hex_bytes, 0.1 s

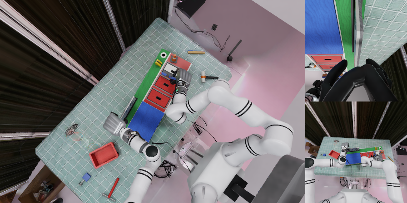R 102 994 289, -64 71 29, 44 4 90, 12, tips -20 94 116, -42 103 146, -31 77 82, -45 76 74, -65 69 67. L -173 926 58, 26 80 54, -89 -2 46, 34, tips 20 94 119, 46 120 144, 39 79 96, 49 70 65, 58 73 48. Camera 1123, -1 99 15, 100 1 0

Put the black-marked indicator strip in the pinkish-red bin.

8197447FE8947FB7D1FFF800800800800800800800800800800800800800800800800800800800800800970800800800800800800800800800800800800800800800
